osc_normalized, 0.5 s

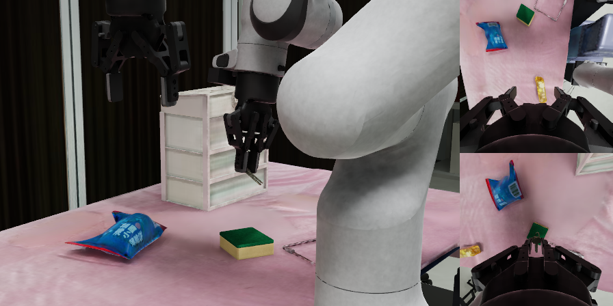R 420 -86 153, 0 21 -98, -4 -98 -21, 21. L 328 258 311, -2 -3 -100, -100 -6 2, 85. Camera -358 930 448, 61 -76 -21, -78 -63 0

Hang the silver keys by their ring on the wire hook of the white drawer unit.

[0.203, -0.295, 0.127, 0.077, -0.101, -0.059, 0.99, 0.000, 0.000, 0.000, 0.000, 0.000, 0.000, -1.00]
